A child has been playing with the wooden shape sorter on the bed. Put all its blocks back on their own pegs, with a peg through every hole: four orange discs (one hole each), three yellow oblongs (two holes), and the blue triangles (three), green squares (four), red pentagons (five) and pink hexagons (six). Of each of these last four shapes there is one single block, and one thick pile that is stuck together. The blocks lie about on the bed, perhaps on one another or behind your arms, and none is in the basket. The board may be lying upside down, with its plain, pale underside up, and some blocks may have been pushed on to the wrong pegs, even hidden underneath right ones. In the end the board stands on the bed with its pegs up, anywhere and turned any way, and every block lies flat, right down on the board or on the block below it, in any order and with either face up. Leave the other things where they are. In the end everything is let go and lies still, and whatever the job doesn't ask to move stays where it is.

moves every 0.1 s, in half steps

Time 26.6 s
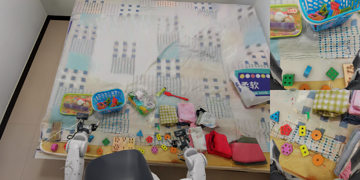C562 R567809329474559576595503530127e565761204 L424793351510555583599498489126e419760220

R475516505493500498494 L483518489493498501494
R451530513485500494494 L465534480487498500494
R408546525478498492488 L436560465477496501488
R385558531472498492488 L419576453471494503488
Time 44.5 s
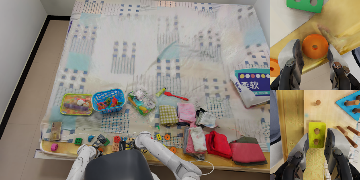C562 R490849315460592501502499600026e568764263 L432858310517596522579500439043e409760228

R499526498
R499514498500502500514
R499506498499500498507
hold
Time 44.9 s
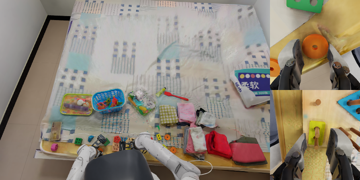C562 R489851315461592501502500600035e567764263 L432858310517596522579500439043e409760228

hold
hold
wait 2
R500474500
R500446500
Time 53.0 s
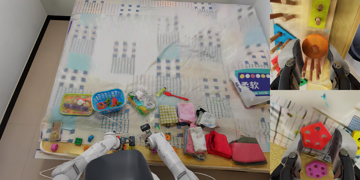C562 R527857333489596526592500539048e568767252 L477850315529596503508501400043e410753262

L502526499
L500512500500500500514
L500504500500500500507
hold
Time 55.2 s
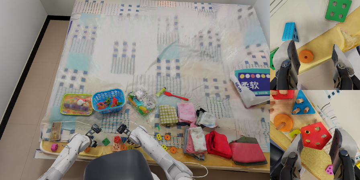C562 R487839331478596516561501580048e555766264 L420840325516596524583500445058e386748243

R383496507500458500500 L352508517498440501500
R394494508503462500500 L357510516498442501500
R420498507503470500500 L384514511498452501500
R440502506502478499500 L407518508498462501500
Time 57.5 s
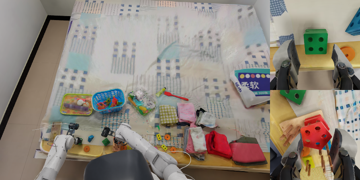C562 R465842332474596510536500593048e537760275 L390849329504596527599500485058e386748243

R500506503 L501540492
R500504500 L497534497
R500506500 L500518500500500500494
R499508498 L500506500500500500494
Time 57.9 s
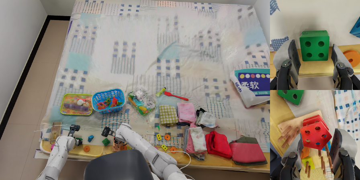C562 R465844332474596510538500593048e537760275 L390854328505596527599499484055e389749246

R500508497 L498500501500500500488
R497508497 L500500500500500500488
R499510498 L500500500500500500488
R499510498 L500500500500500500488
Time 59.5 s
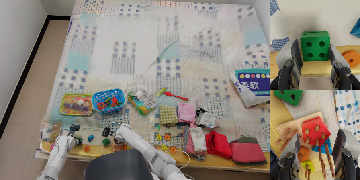C562 R465846332474596511538500592058e536760275 L390854328505596527599499484048e389749246

hold
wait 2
R500476500
R500452500
R503456500500504503500 L504470499
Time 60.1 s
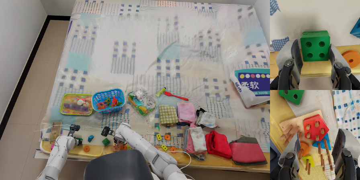C562 R465841332475596511537500593058e537760275 L390854328505596527599499484048e389749246

R510472499 L507442499
R537496498498510501500 L534422503503514500500
R558508501500518500500 L561418501501528502500
R598510501499528498500 L598442501502542499500
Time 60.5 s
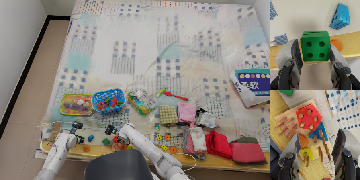C562 R474839333475596514546499589058e545763271 L399839328508596526596500471048e384747242

R621502500497534500500 L617466499502552499500
R636502503498536501500 L634484497500558500500
R635502502500538500500 L644490504500560500500
R638508502500538500500 L649494503502560499500
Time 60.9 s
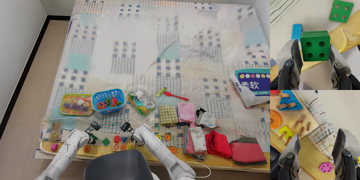C562 R500839334480596519568500573058e562765263 L426836328518596520575500434048e388748247

R636514500498538501500 L648494501502560499500
R640518502498538501500 L646494500500560500500e561520551
R638518502500538500500 L643494502500558500500e569516557
R640520502499538498500e541496452 L646496503500558497500
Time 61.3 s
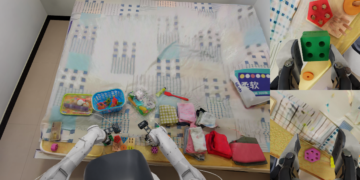C562 R528843335485596524585500553058e575764254 L456835328525596511540500408048e400751258

R639520501499538498500e534494456 L642498504500560500500
R635520502500538500500 L636498503500556500500
R631520500498536501500 L630498503500554500500
R607516499497528500500 L599502503501542502500
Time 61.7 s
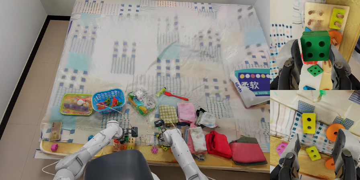C562 R553846336491596527595501530058e581763248 L484835328528596500501500400048e416749271

R585514499499524498500 L574504503501532502500
R547518500500514500500 L535516502500518503500e535476539
R526526497499506498500 L516524500e519480529
R509516495 L495520504
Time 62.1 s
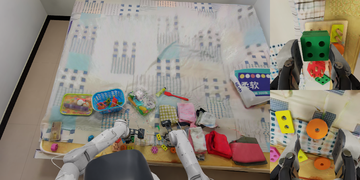C562 R562850336494596527598500522058e582762247 L491838328527596497489500401048e424746278

R502504499 L497508500
hold
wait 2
R500518500 L501504502
R500536500 L501508502
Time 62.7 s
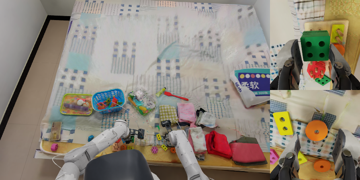C562 R562852336494596527598500522058e581762248 L491839328527596497489500401048e424745278

R499540496 L500510500
R500532497 L500508500
R502518499500500500494 L500508500e502488514
R502506499500500500494 L500508500e501486517
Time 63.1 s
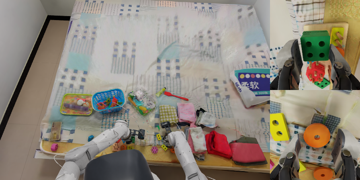C562 R562857336494596527598500522055e579763249 L492840327528596497490500401048e425744279

R500500500500500500488 L492508506
R500500500500500500488 L494510505
R500500500500500500488 L493510504
R500500500500500500488 L492510499
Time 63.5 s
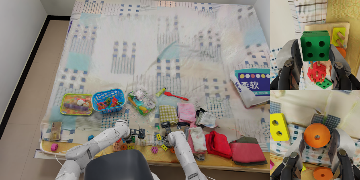C562 R562857336494596527598500522043e579763249 L493841329528596497489500401048e426743281

R500500500500500500488 L490508498
R500500500500500500494 L489508496
R500500500500500500494 L489508496
R500500500500500500494 L490508498
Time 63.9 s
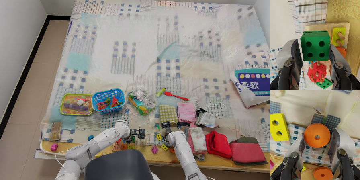C562 R562857336494596527598500522042e579763249 L493841329528596497489500401048e426743281

R500500500500500500504 L490508498
L490508498
L490508498
L490508498
L490508498
L490508498
L489508496
L489500496
L490490498
L496490501
L501494504500500497500
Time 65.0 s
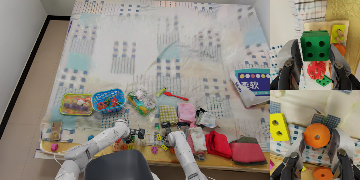C562 R562857336494596527598500522042e579763249 L492839328527596497489500401048e425743281

L500500503
L497504503e497488513
L496506501e496488514
L488508502
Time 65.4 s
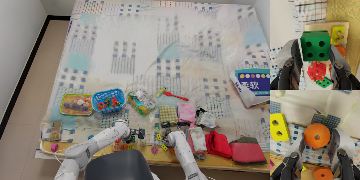C562 R562857336494596527598500522042e579763249 L492840328528596497489500401048e425742282

L491508502
L493508504
L498506501
L505504496
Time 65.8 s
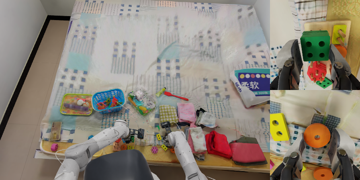C562 R562857336494596527598500522042e579763249 L491841329528596497489500401048e425742282

L503506497
L498508501e505490509
L498506501e502490509
L497500503
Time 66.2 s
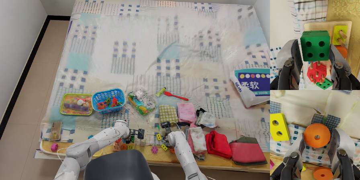C562 R562857336494596527598500522042e579763249 L492842329528596497489500401048e426741283

hold
hold
hold
hold
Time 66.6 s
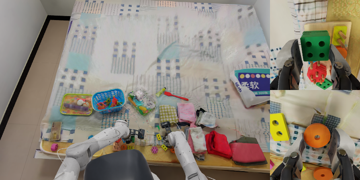C562 R562857336494596527598500522042e579763249 L492842329528596497489500401048e427741283

L498522501
L498542501
L500542497
L499536496
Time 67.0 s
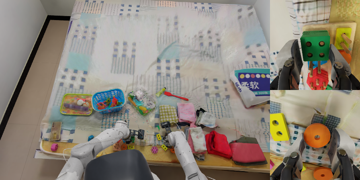C562 R562857336494596527598500522042e579763249 L492848329528596498489501401048e432741283

L499520496498502501514
L498510494498502501511
L502502496500500500507
L502500496
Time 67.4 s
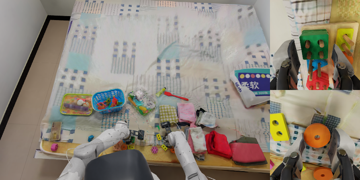C562 R562857336494596527598500522042e579763249 L492850329528596498489501401058e434741282

L502502496
L497504497
R500478500 L500478497
R500456500 L502452496
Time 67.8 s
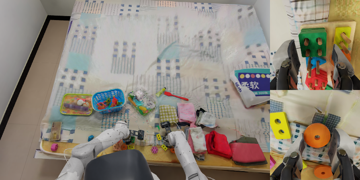C562 R562856336494596527597500522042e579763249 L491849329527596497489500401058e432741283

R492458499501496502500 L500450500
R479474494501492502500 L497458500500498497500
R442482484500482500500 L464476494502486499500
R411482478500472500500 L437488490502476499500
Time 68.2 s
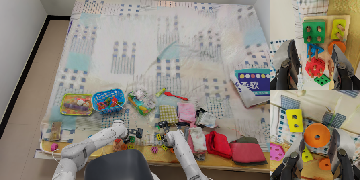C562 R555849335492596527595500531042e581763247 L486840329527596500496501400058e418741281

R381478470498464501500 L398498478497466500500e391504464
R369474466498460501500 L382498474499460498500e382502450
R361470471501460502500 L365500473500456500500
R362470472501460502500e458516512 L369502469499454498500
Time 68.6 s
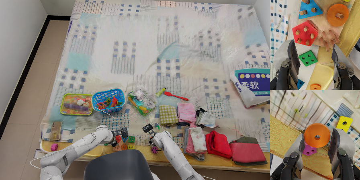C562 R529844328485596523583500556042e576765248 L461840325526596509527501404058e395741271

R362470470500458500500 L369504472497456500500
R363468471501460502500 L366508471497456500500
R367474473501460502500 L365508473499454498500
R375482472500462500500 L365510473500454500500
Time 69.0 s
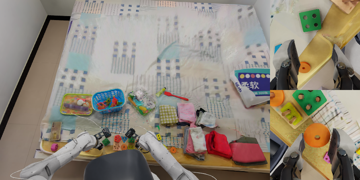C562 R502839322479596518564500577042e566767252 L434841320523596516557500418058e379737258

R382492474500464500500 L369516474498456501500e453484432
R384498474500464500500 L376520474497458500500e466488437
R410502479500472500500 L398532478499466498500
R432504484500478500500 L418540483498474501500
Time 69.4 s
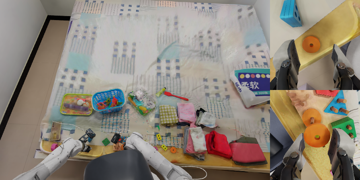C562 R481839318475596513545500590042e555768258 L411845317518596521576500436058e373735249

R465516493499488498500 L454540486498486501500
R483524496 L478536492498494501500
R499518498 L499522496
R499506498 L502510496
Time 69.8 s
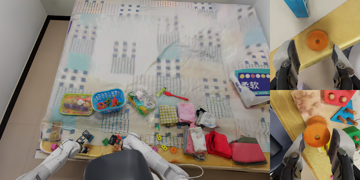C562 R478842317475596511541500591042e552768259 L406851316516596521580500440058e374736248

L503502497
L503502497
L503502497
L503502497
L503502497
L503502497
L503502497
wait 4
R501504502 L502518496
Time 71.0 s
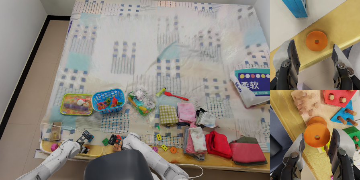C562 R478842317475596511541500591042e552768260 L407851315517596522579500439058e375737248

R504508505 L502534493
R504508502 L501538492
R503506500 L497532497
R502506499 L497518500500498500494
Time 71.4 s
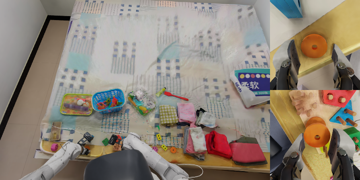C562 R478843317475596511542500591042e552768260 L407858314517596521579499439057e378740249

R502508499 L497504503500498500494
R502508499 L498498504502500499488
R502508499 L500498503500500500488
R500508500 L498500501500500500488
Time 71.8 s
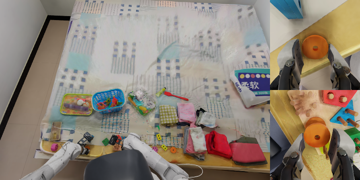C562 R478845317475596511542500591042e552768260 L407858314517596521580499439044e379740249

R500508500 L498500501500500500488
R500504500 L498500501500500500488
L500500500500500500494
L500500500500500500494
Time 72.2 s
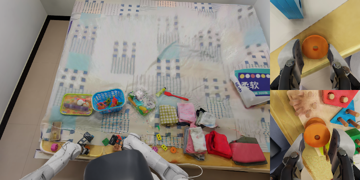C562 R478845317475596511542500591042e551768260 L407858314517596521580499439043e379740249

L500500500500500500494
R500516500 L500500500500500500504
R500534500
R502534499
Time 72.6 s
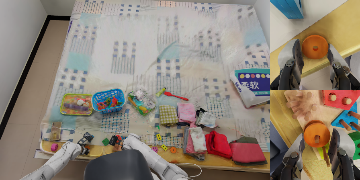C562 R478849318475596511541500591042e550768260 L407858314518596521580499439043e379740249

R502526499
R500514500500500500514
R502506499500500500507
hold
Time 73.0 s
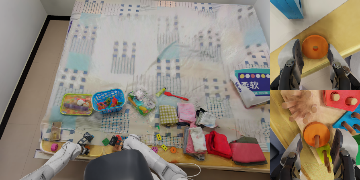C562 R478852318475596511541500591050e550768261 L407858314518596522580499439043e379740249

hold
hold
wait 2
R502472499
R502446499
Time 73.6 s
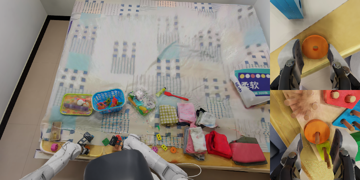C562 R478848317476596511541500591050e551768260 L407858314518596522579499439043e378740249

R497434503
R498438501
R514464501498504501494 L503472500
R530490501498506501494 L504446499
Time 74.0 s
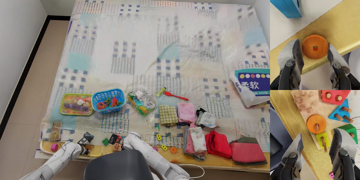C562 R478839317475596511541500591047e553768260 L408857314517596521579499439043e377739249

R570502499500512500492 L532436507503510500500
R597502497500516500495 L562440508503522500500
R622508496500520500500 L604452509502534499500
R632512499500522500500 L624462511502540499500
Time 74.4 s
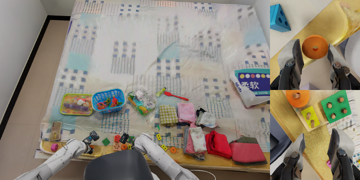C562 R500840317476596514552500585040e568767252 L422845314520596517567499426043e376737250

R639518498500524500500 L645468511502544499500
R636518498500524500500 L645470511502544499500
R638518496499522498500 L644474512503544497500e562536542
R639518498499522498500 L639478513502544499500e570536543
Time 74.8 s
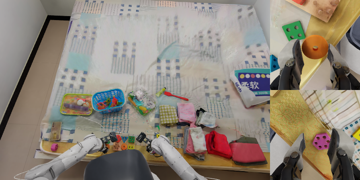C562 R527844317479596518565500576040e583762244 L451841314525596510540499408043e386742259

R632518499500522500500 L634486513502540499500
R628518497500522500500e542474462 L628490515502540499500
R604516496499516498500e527482470 L599498508500532500500
R583514496499514498500 L574502511503524500500
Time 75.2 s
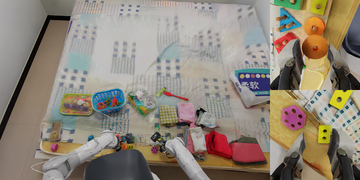C562 R550847317481596521574500568040e591757238 L474840316527596503515499401043e401746268

R546518498500508500500 L538514508503512500500
R526524497 L518522506
R509516498 L501516504
R502506499 L500504503
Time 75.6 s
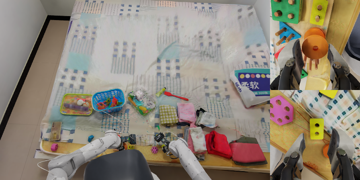C562 R555850317482596521575500566040e592756237 L478843316527596503512500401043e406747270

hold
hold
L501498504
hold
L503498503
L501498504
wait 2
L500498503
L500498503
hold
R502518499497502500500 L501504504
R502536499497504500500 L501508504
R500540497 L501510502
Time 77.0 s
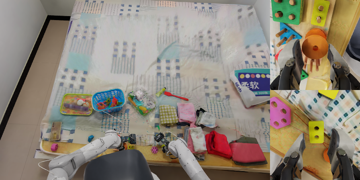C562 R555854317482596521576500565040e590757238 L478844317528596503512500401043e406748270

R500534497 L500508500
R500518500500500500494 L500508497
R500506500500500500494 L499508498
R498500501502500499488 L502508499
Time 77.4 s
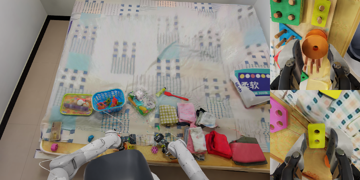C562 R555858317482596520577501564036e589758239 L478845317528596504512500401043e407748270

R500500500500500500488 L502510499
R499500498500500500488 L502506499
R500500500500500500488
R500500500500500500494
